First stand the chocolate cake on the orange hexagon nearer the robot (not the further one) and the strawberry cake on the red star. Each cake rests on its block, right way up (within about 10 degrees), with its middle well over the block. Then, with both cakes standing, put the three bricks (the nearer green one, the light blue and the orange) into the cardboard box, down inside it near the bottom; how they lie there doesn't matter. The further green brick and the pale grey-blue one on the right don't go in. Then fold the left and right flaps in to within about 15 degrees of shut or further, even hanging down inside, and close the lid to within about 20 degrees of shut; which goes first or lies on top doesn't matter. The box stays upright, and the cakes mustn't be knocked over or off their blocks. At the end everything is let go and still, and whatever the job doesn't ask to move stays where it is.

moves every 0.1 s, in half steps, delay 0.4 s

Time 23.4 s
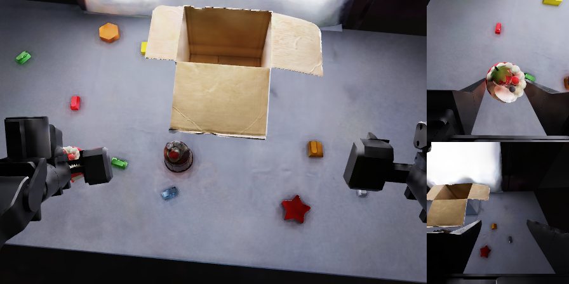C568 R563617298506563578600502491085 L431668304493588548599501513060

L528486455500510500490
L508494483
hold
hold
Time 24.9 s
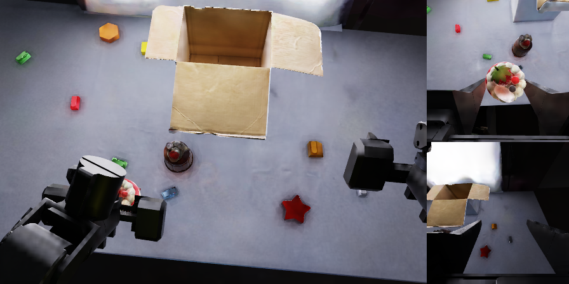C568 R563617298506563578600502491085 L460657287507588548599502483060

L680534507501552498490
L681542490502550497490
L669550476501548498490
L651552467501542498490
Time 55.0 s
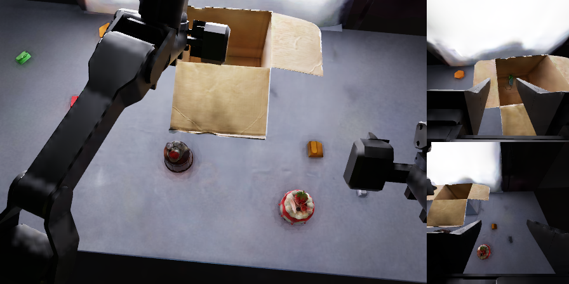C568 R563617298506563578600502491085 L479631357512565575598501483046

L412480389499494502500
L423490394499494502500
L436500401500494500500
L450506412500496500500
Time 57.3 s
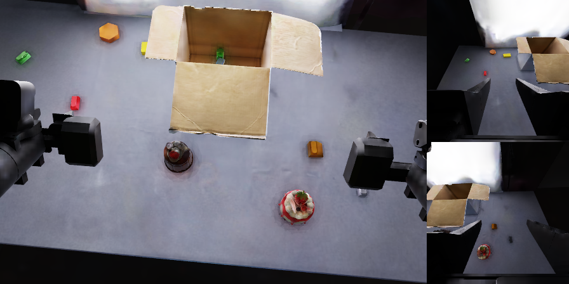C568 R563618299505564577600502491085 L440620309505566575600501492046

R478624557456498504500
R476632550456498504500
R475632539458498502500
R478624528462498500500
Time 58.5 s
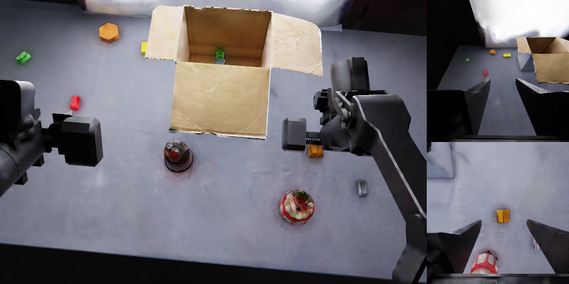C568 R553674318501598521600500493085 L440620309505566575600501492046

R500510500500500500475
R500516503500500500475
R500520503500498500488
R500518503500498500509
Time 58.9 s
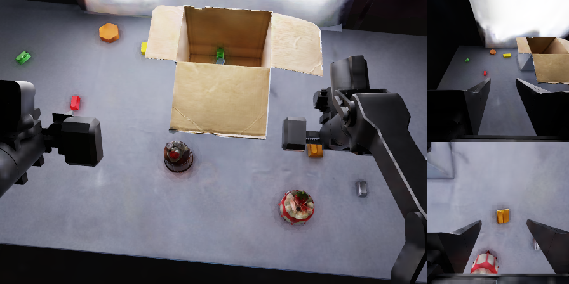C568 R554674318501598521600500494085 L440620309505566575600501492046

R500516503
R500516503
R500512503
R499512502500498500500
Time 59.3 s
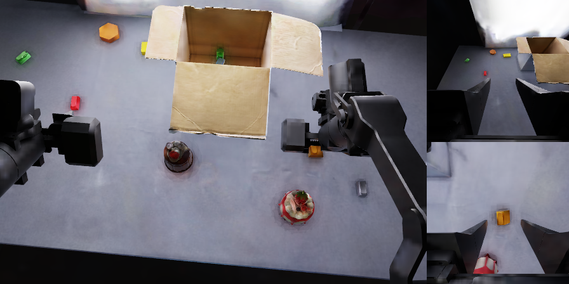C568 R554678319501598521600500495061 L440620309505566575600501492046

R499512502
R502510501
R500510503
R499510502500498500500
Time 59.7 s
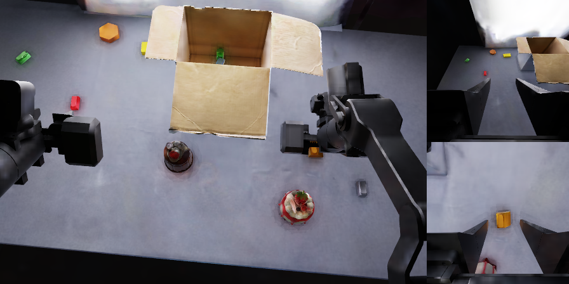C568 R554680319501598521600500495059 L440620309505566575600501492046

R499510502
R500510500
R500510500
R500510500499498502500
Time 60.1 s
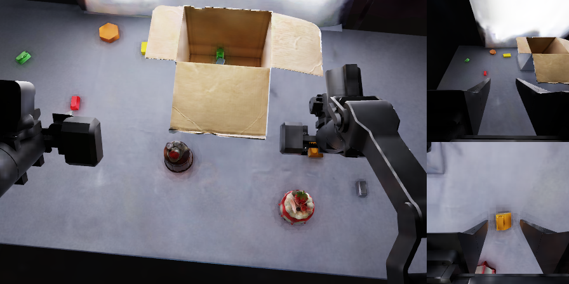C568 R554682320501598521600500495059 L440620309505566575600501492046

R500508503
R499506502
R499504502
R500504503501500498460
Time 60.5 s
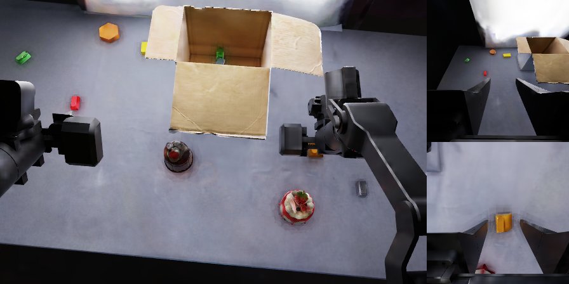C568 R554684320501598521600500496059 L440620309505566575600501492046

R500504500500500500460
R500502500500500500460
R498502499500500500475
R500506497497500500480
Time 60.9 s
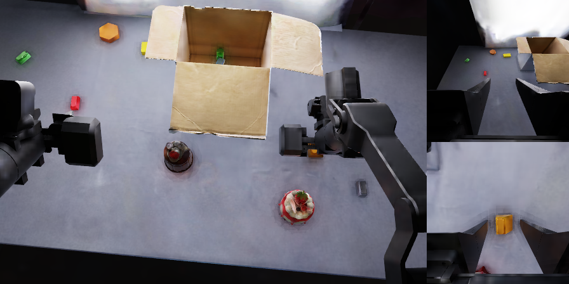C568 R554685320500598521600501497045 L440620309505566575600501492046

R501506498498500499481
R501504498500500500481
R502506497
R501506498
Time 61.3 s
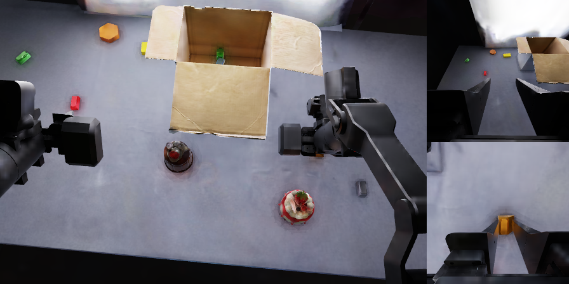C568 R553684321500598522600501498020 L440620309505566575600501492046

R500506497
R502506497
R500506497
R500506497
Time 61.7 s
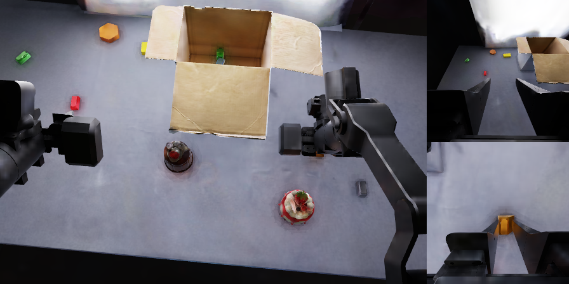C568 R553684321500598522600501497020 L440620309505566575600501492046

R500506497
R501506498
R496472512508500499490
R483390540535498494490
R464286561565496492490
R455214551585496493490
R461222517579498496490
R477308494553500501490
R491416493524500501490
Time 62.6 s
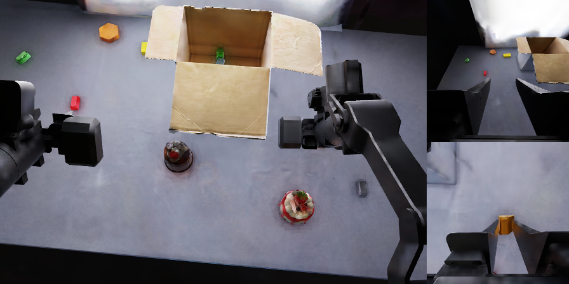C568 R550665328502591542600498499020 L440620309505566575600501492046

R498486499
R500506500
hold
hold
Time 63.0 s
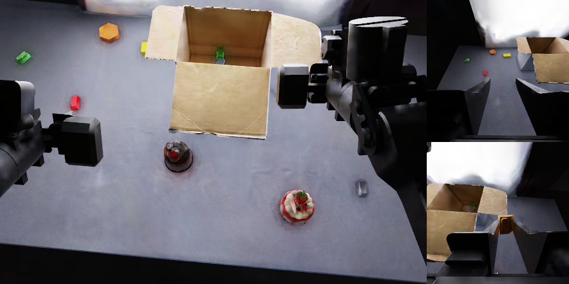C568 R545625331502567574600497499019 L440620309505566575600501492046

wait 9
R494502511
R475506539
R449512574504500501490
R425524601509500502490
R405538614510500503490
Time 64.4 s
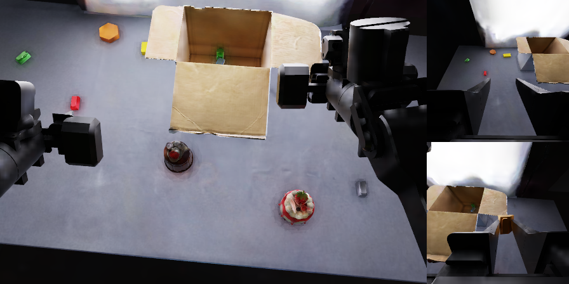C568 R544625331503567574600497499019 L440620309505566575600501492046

R392552611510500503490
R386562599511500506490
R397568579509500505490
R417556557508500503490
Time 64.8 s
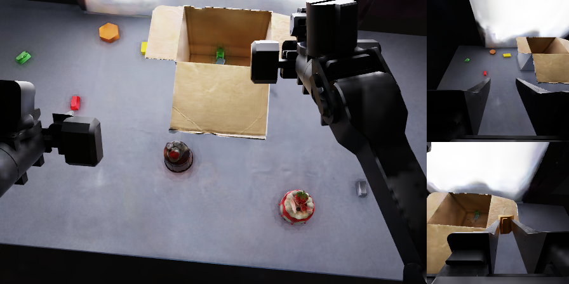C568 R531631350502563577600498499019 L440620309505566575600501492046

R450538532
R480516512
R498500503
hold
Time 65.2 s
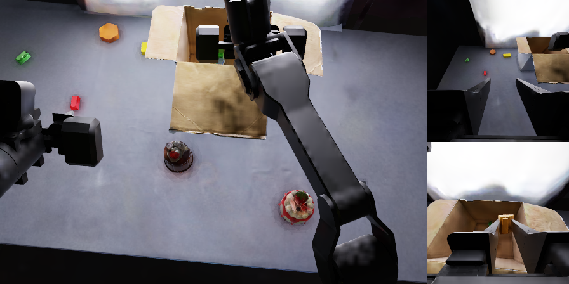C568 R510645366500559581600500500019 L440620309505566575600501492046

hold
hold
hold
hold
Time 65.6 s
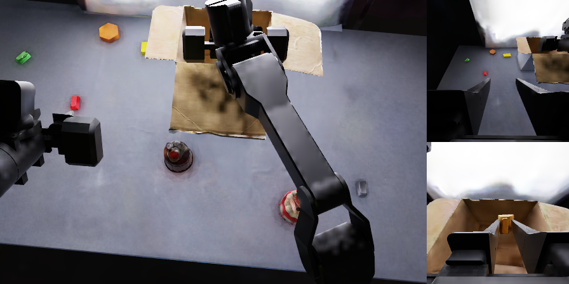C568 R507646367500558581600500499018 L440620309505566575600501492046

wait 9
R498500499502500501529
R500500497502500501529
R500502497500500500526
R500498500500500500505
hold
hold
hold
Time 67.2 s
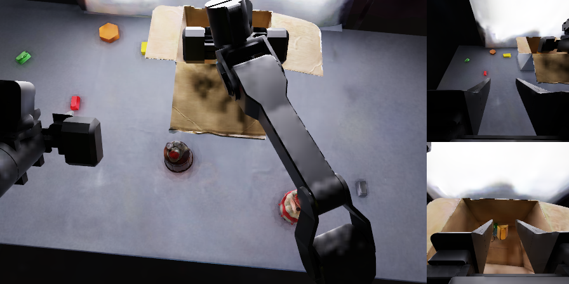C568 R507647367500558582600500499045 L440620309505566575600501492046

hold
hold
hold
hold
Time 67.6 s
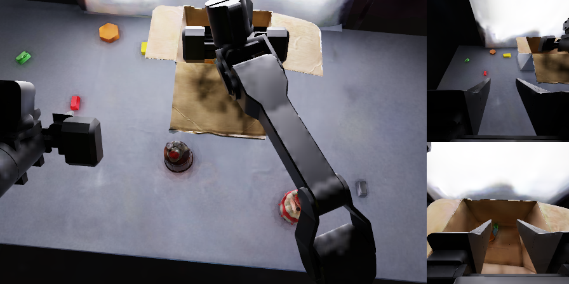C568 R507646367500558582600501499046 L440620309505566575600501492046

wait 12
R503498500
R510496497502500501500
R518488496505498504500
R531480494508498506500
R540476488509498507500
R545474482511498509500
R549474477514496508500
R550476468514496508500
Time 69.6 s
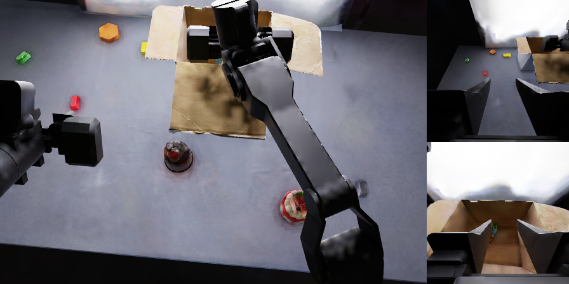C568 R511644366499555583600503500046 L440620309505566575600501492046

R553476463515496507500
R552476457515496507500
R547480453516496505500
R544486451515496504500
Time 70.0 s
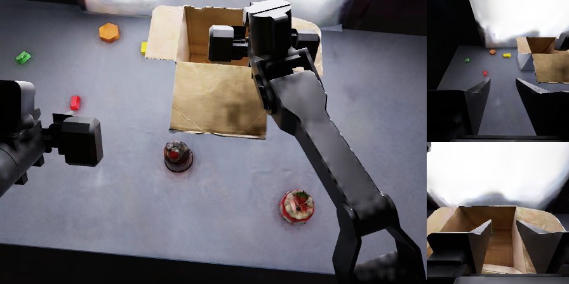C568 R519639363494549587600509502046 L440620309505566575600501492046

R537490453512496504500
R532492459510496503500
R522494469509496502500
R513498480
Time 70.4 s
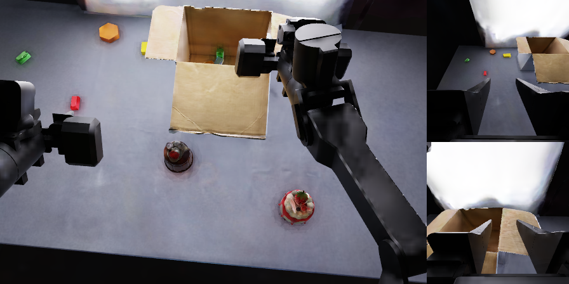C568 R530634354490539592599513505046 L440620309505566575600501492046

R505498491
hold
hold
hold
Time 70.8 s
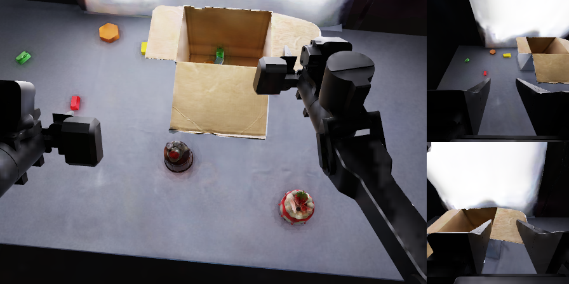C568 R535633347487532594599515508046 L440620309505566575600501492046

hold
R503504500
R518520496502496497500
R533538490507490495500
R546552483511486493500
R552554473512484491500
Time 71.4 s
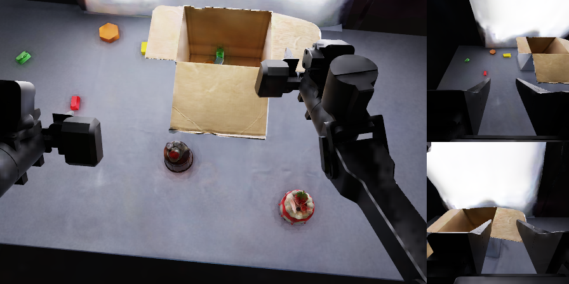C568 R536633346487532594599515508046 L440620309505566575600501492046

R553554463512484491500
R546548458512486491500
R537538460509490492500
R518522474507492495500
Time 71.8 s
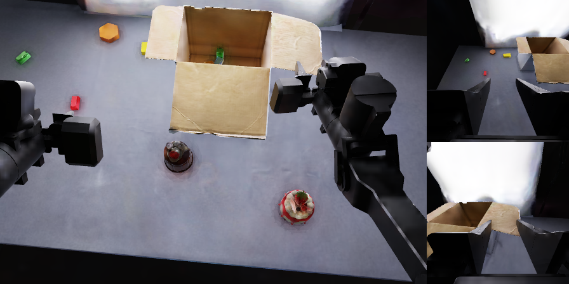C568 R544642343480527594598511518046 L440620309505566575600501492046

R507508488
hold
hold
hold
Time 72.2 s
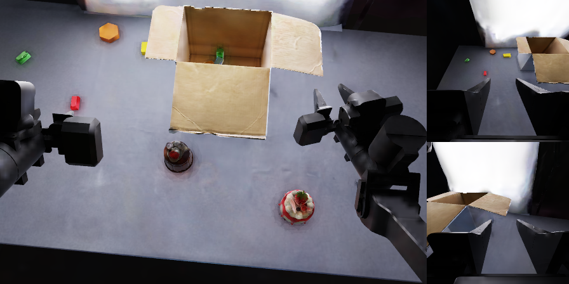C568 R552648336474522594597506525046 L440620309505566575600501492046

hold
R500506516503500500500
R500516548512500497500
R499530568520502498500
R499532556517500498500
R500516526508500499500
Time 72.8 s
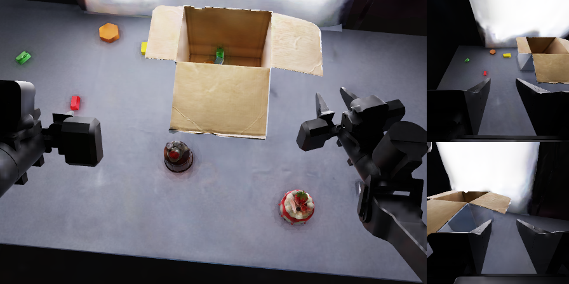C568 R552649335473521594596505527046 L440620309505566575600501492046

R501502506
hold
hold
hold
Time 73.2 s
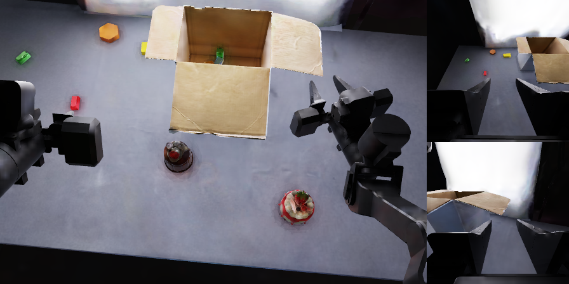C568 R552655345473512596596501527046 L440620309505566575600501492046

L500500503
L503502512503500500500
L507504526506502499500
L510508539508504496500
L513514548509506495500
L515518558512506494500
L516520566514506496500
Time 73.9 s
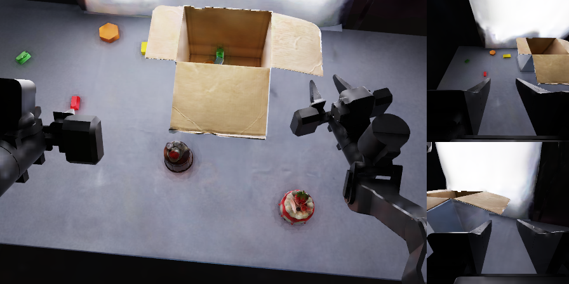C568 R552655346473511596596501527046 L440620311506565576600501492046

L517522569515508494500
L518524570515508494500
L519528569518508494500
L519532566518510494500
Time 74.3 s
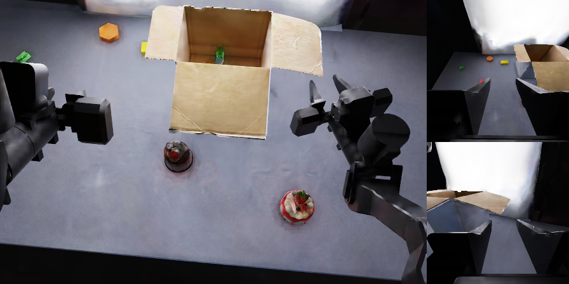C568 R552655346473511596596501527046 L443623321510559580599498489046

L520534565519510495500
L520534559519512495500
L516534554519510495500
L517536546519510495500
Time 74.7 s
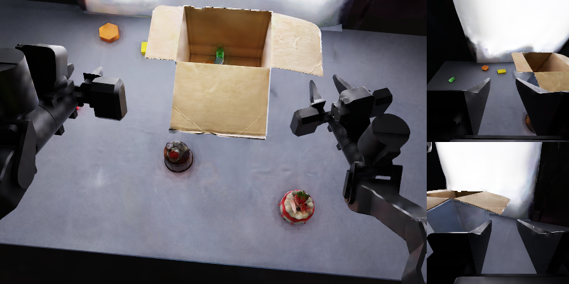C568 R552655346473511596596501527046 L447629337519547586598495481046

L516536538521510496500
L514534531520510498500
L513534523517510498500
L511530519517510498500
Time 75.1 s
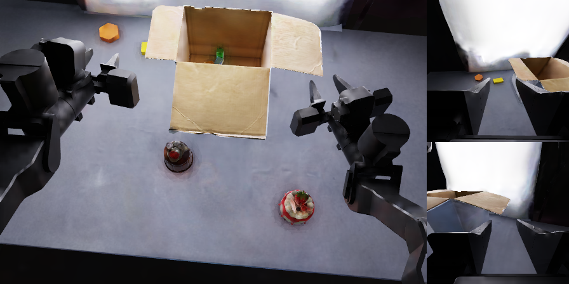C568 R552655346473511596596501527046 L451636348526534590596495474046

L510530513515510497500
L509526507514508498500
L508522503511506499500
L506518502508504499500
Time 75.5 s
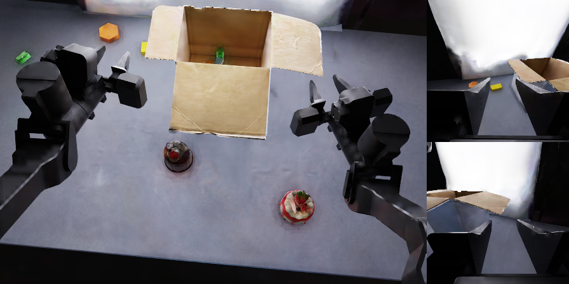C568 R552655346473511596596501527046 L453642353533523592594497467046

L504512501506504499500
L502508501
hold
hold
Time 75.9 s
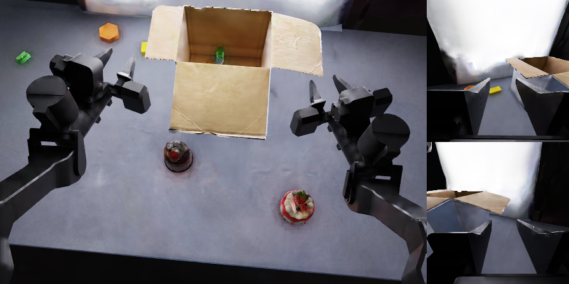C568 R552655346473511596596501527046 L455646355538513592593499462046

hold
hold
hold
hold
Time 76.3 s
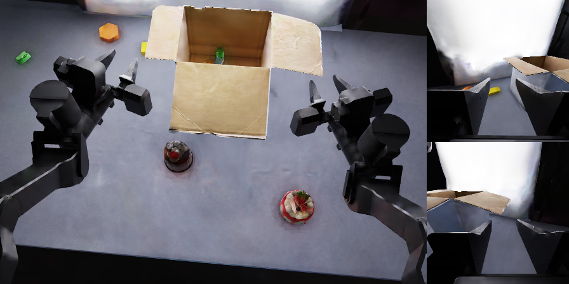C568 R552655346473511596596501527046 L456648355539512591592499461046

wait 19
R501498511500500500540 L505506497500500500540
R503494522500500500540 L512514494500500500540
R503496525500500500526 L513518493500500500526
R501498524500500500505 L513522493500500500505
R502498527 L508512506
R500498526 L505502519
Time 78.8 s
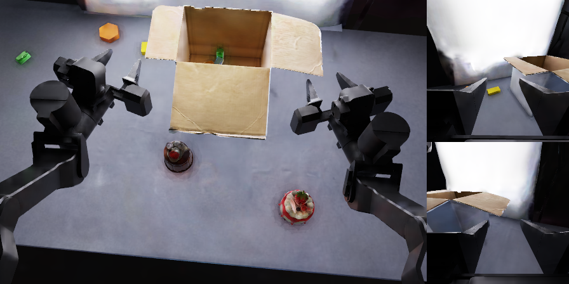C568 R552654347473511596596501527071 L456648354539511591592499461070

R498488519 L505496527
R499484512 L502496527
R499474507 L503498525
R500474503497500500500 L506498525
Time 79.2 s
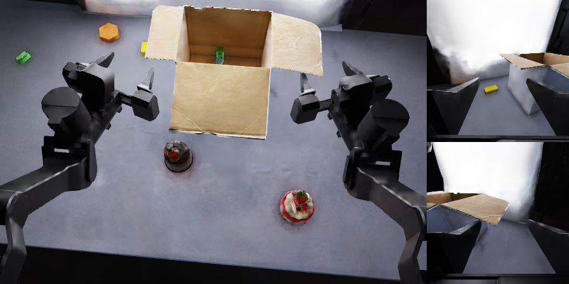C568 R552653352473511596596501527086 L459651355540511591592500460086

R500474500496502499500 L504488518
R500474500 L503480512
R500472500498502499500 L503478505497498500500
R500472500497504500500 L500474503496496502500
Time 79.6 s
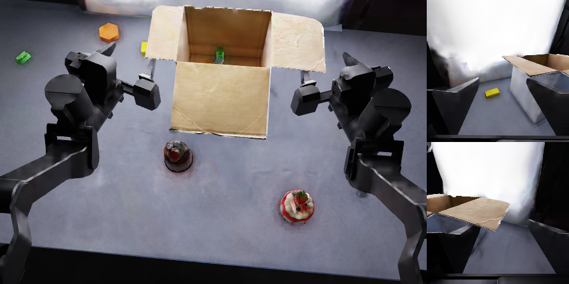C568 R552650355473511596596501527086 L459651360539511591592500460086

R498474499 L500474500496496502500
R498476499496504499500 L500472500496496502500
R496474499494504498500 L503472500494494501500
R494476501493506499500 L507472498493494502500
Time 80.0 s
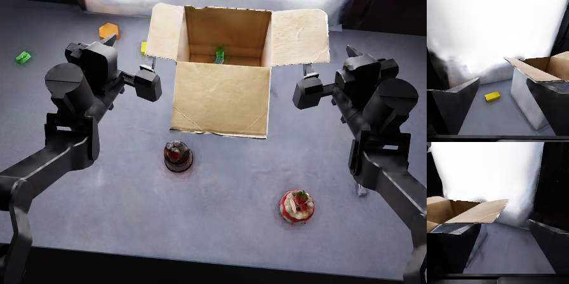C568 R552645355474513596597501526086 L460647362539512591592500461086

R490474500493504499500 L507476498490492503500
R490476500493504499500 L510478497489492504500
R488478499491504498500 L517486498485494506500
R483480499490504497500 L520490501482498506500
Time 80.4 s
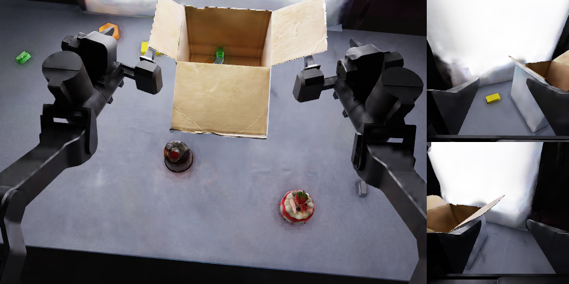C568 R551639355477517596597501523086 L460642362535516592593500464086

R479488501488504499500 L526492500483500505500
R476494504487502497500 L526496500483500505500
R476498504487500497500 L527496498485500506500
R473498505488500499500 L524498499485498506500
